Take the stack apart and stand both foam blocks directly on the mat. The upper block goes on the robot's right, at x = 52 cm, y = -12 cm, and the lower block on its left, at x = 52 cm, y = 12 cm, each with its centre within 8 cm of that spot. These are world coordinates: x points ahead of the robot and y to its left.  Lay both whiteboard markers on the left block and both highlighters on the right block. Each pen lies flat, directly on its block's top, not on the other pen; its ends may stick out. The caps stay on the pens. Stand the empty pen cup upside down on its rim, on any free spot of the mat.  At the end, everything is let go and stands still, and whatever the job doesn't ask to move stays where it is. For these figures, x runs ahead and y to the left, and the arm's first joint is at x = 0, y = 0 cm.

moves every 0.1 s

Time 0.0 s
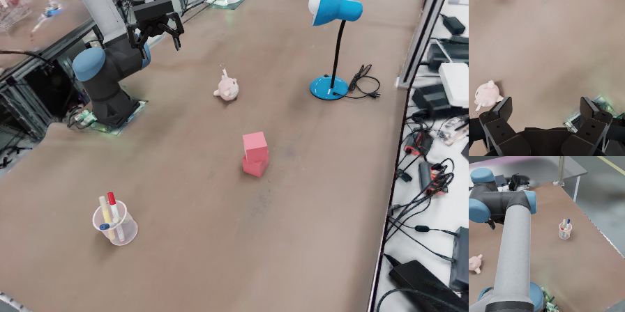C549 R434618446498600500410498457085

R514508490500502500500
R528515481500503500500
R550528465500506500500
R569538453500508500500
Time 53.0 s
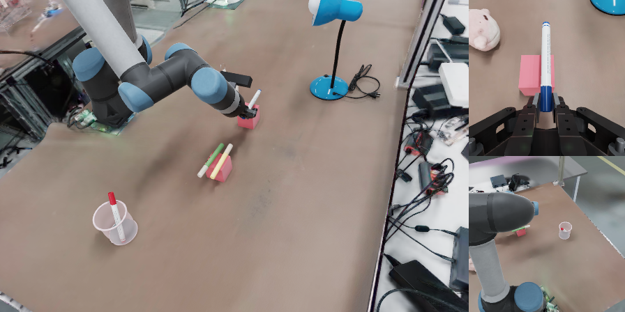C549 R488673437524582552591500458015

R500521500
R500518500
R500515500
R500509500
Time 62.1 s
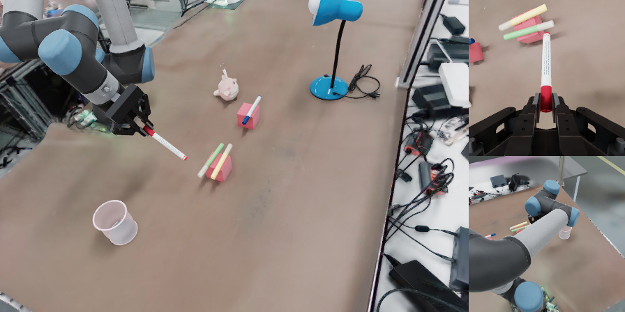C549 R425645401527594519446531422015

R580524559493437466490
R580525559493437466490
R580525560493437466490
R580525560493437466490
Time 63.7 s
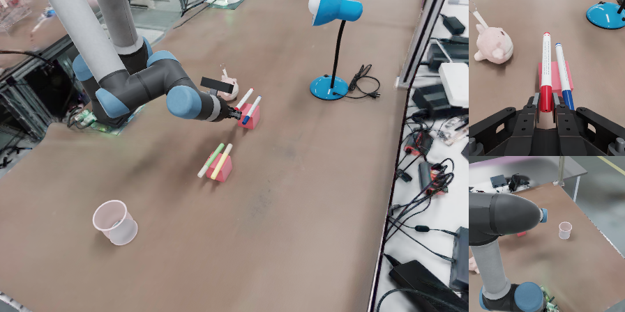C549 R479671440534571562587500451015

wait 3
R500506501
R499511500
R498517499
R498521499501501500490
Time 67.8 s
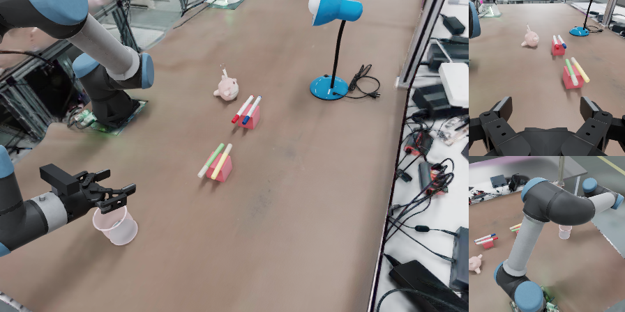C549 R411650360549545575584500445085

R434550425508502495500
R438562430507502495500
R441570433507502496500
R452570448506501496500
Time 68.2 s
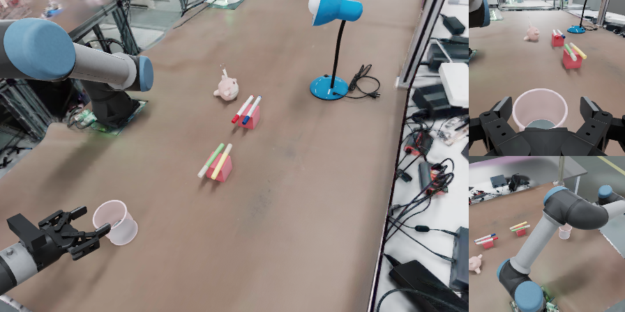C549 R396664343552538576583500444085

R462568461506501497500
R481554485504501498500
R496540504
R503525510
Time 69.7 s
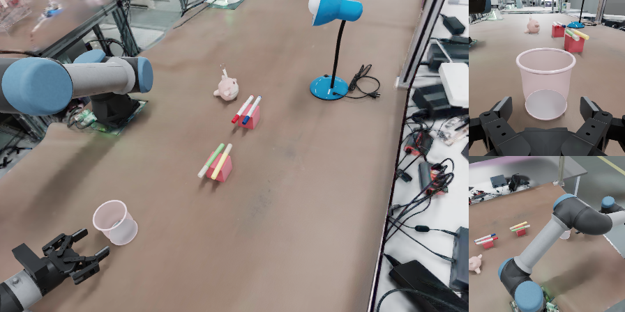C549 R391680339554534577582500443085

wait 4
R504503507
R509506514
R515510524
R520513531
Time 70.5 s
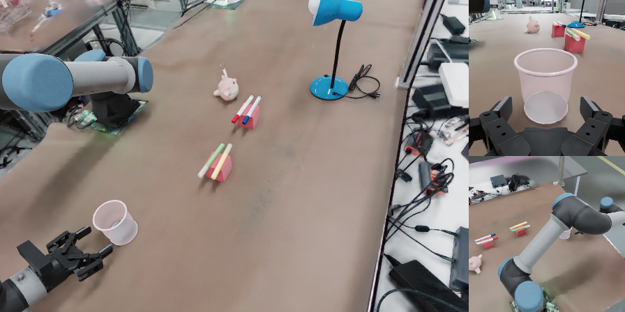C549 R393681342554534577582500443085

R522514533
R522514532
R518511527
R514509521
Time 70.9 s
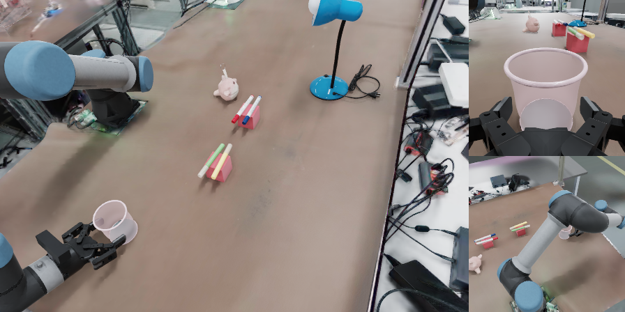C549 R398684349554534577582500443085

R509506514
R505503508
R503501504500500500460
R501500502500500500460
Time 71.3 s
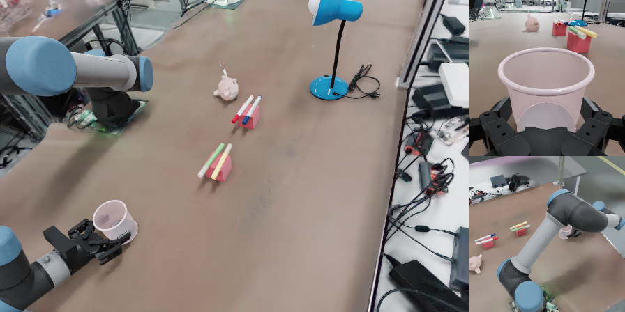C549 R399685352554534577582500443085

R501500501500500500460
hold
R500500500500500500460
R500500500500500500460
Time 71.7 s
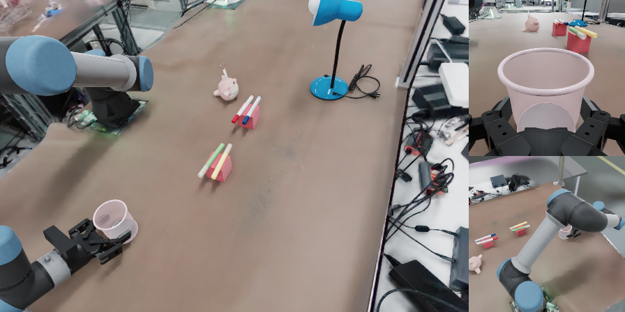C549 R400685352554534577582500443082

R500500500500500500460
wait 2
R500495500496500502490
R500490500492499505490
R500484499482499512490
R499480499473499518490
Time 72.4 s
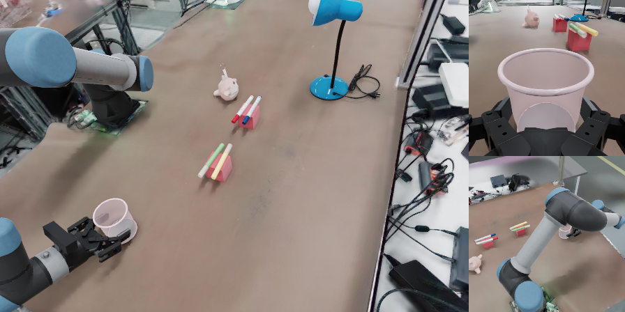C549 R400683352552541575582500443082

R498482498465500524490
R498484498459500528490
R497489497456500530490
R497492497455500530490
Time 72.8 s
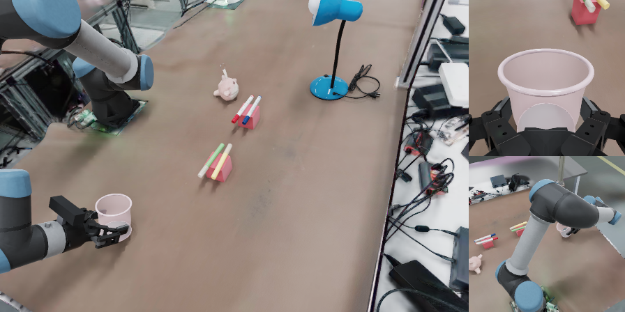C549 R399679352539572557582500443082

R497495496454501531490
R497497496454501530490
R497500496454501530490
R497502496454501530490
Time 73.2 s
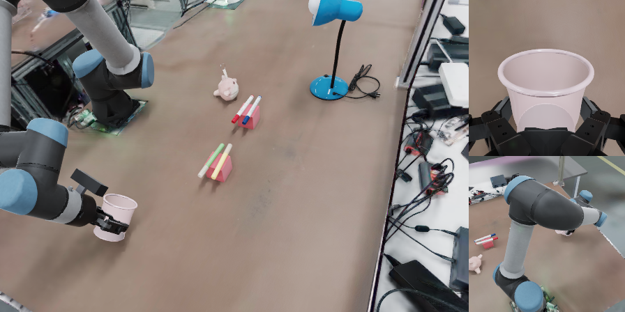C549 R399679351516596524582500443082

R497505496455501530490
R497506496455501530490
R497510497461500526490
R497513498467500522490
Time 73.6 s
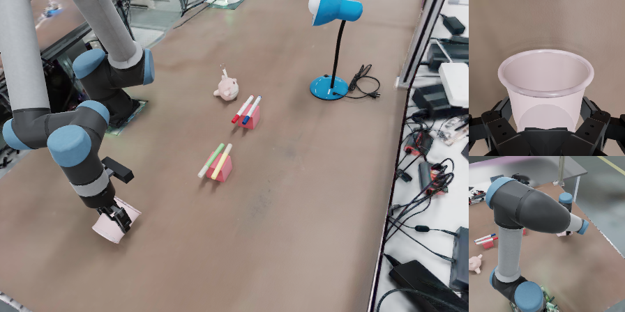C549 R398681349492599489582500443082

R498513499478500514490
R499514500487500508490
R499511500494500504490
R499508501
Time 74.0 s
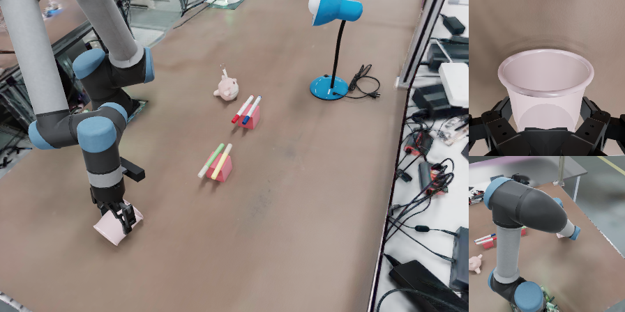C549 R398684349483595474582499443082

R499505501500500501514
R499504501
R499503500
R499503500
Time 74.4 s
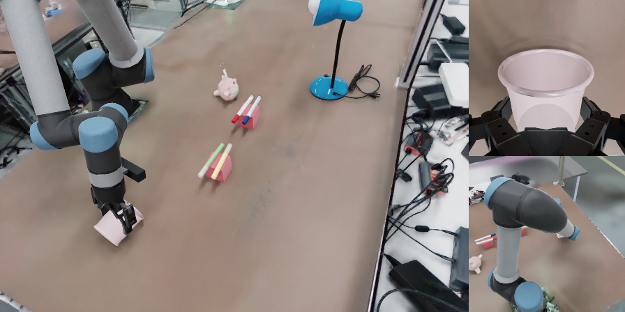C549 R398684349483595474582499443083

R499503500
R499503500
R499502500
hold
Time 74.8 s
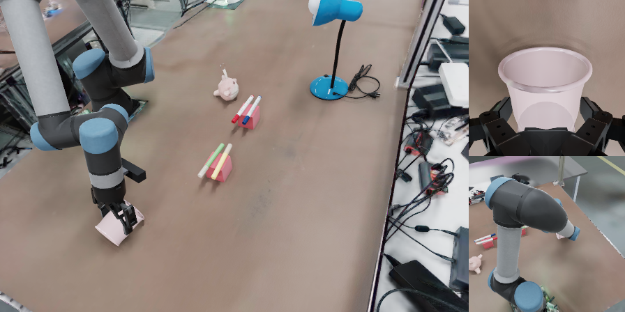C549 R398685349482595474582500443085

hold
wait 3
R500500499507500495500
R500501499514500490500
R499501499525501482500
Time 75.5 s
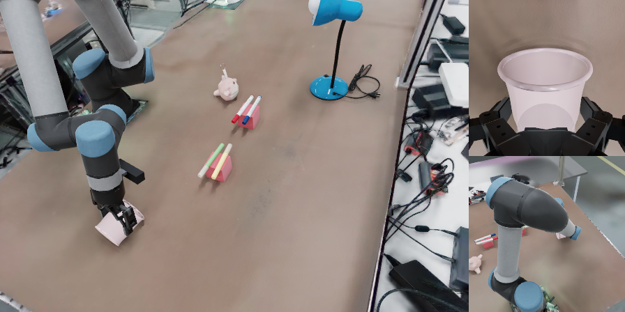C549 R398686349485597480582501443085

R499500498534501476500
R499499498540501472500
R499498498543501470500
R498497498544501469500
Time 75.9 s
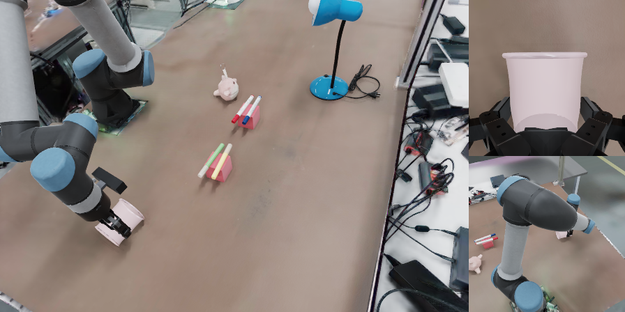C549 R398686349506599511582501443085

R498496498545501469500
R498496498539501472500
R498496498534501476500
R499497499523501484500
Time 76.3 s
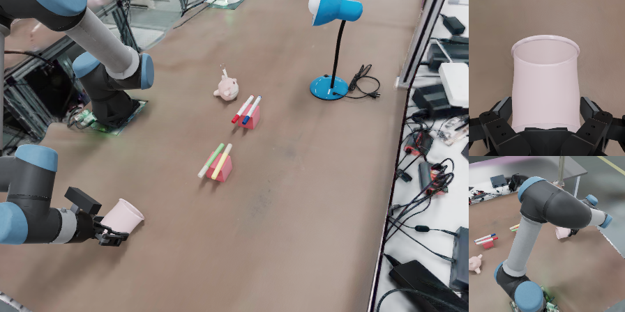C549 R397686349529586542582501443085

R499498499513501490500
R500498499506501495460
R500498499503500498460
R500498500501500499460
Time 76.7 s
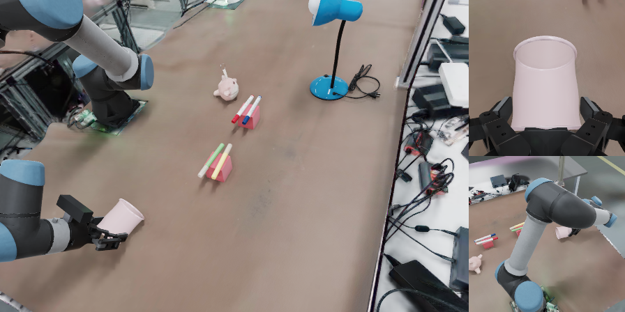C549 R397685348534580549582500443082

hold
R500500500500500499460
R500500500500500500460
R499494500496501502460
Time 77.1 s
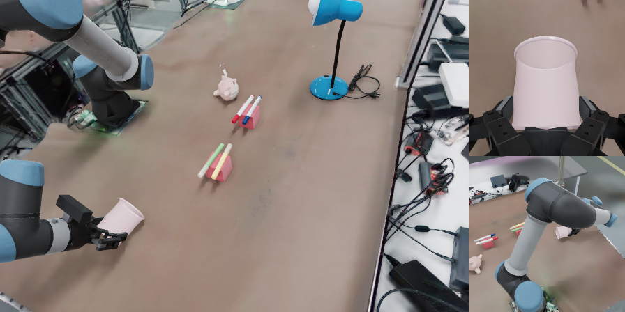C549 R397685348534580549582500443080

R499487499492501505490
R499478499482501512490
R499469499472500519490
R500468499464500525490
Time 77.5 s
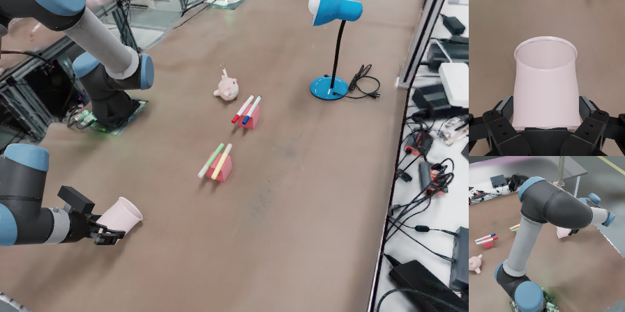C549 R397681348527588539582500443080

R500468499457500529490
R500472498454500530490
R500476498453501531490
R500480498453501531490
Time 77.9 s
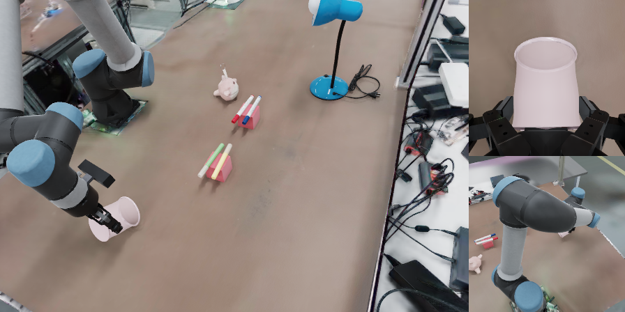C549 R396676347506599509582501443080

R500483499453501531490
R500487500453501531490
R500490500453500531490
R500495501453500530490
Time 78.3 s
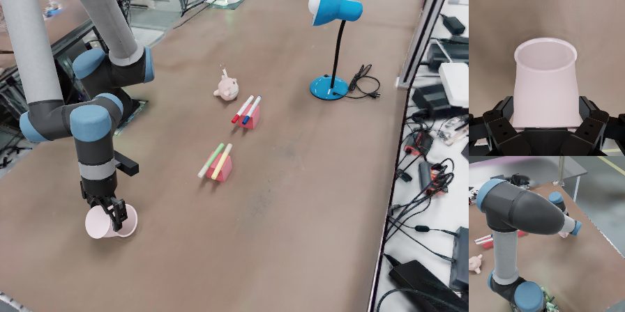C549 R396673346476591467582501443080

R500499502453500530490
R500506503458500526490
R500511505464501523490
R500513506475501516490
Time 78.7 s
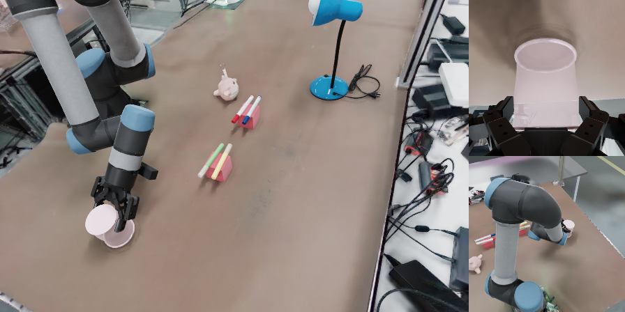C549 R396674345459569441582500443080

R500513506485501510490
R500510505492500505490
R501506504497500502490
R501503503499500500514
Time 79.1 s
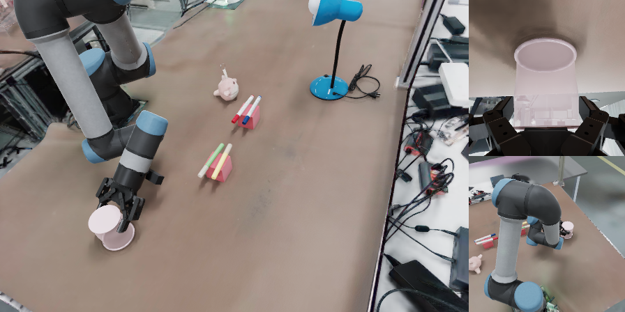C549 R396677346453557433582500443080

R501501502500500500505
R501501502500500500505
R501500502500500500505
R501500502500500500505
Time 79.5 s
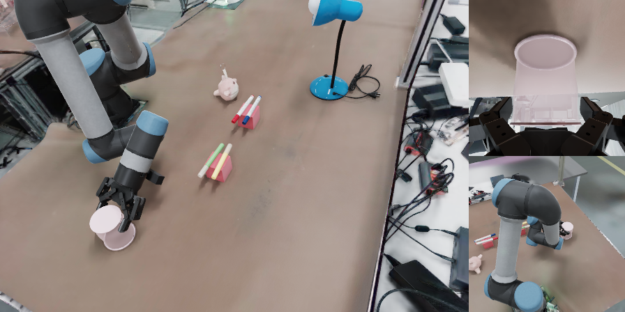C549 R396677346453557433582500443085

hold
hold
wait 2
R503495505
R506491510
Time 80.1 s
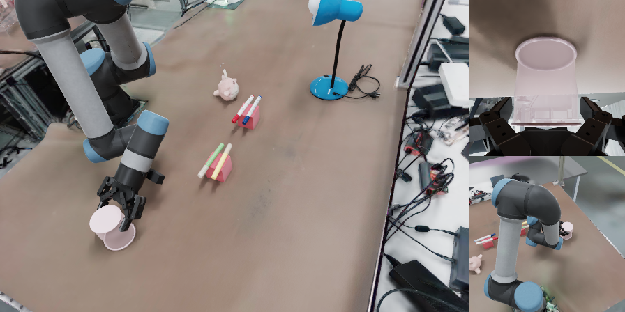C549 R396677347453557433582500443085

R514478521
R521467531
R524446535
R524430536
